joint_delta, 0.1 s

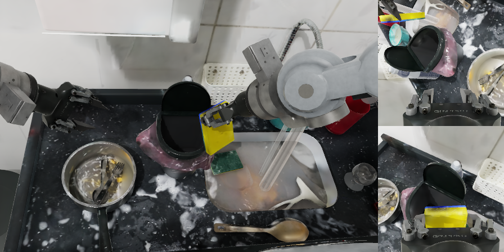R joints -104 -78 74 123 165 -10 30, 423 14 287, 44 22 -87, 49 -87 3, 71. L joints 112 0 -70 -107 -10 -32 54, 432 270 260, 25 -60 -76, -58 54 -62, 50. Camera 22 191 853, 54 -17 -83, -9 -99 14

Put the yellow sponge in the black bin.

R412523585473516526615486 L500500500500500500500501
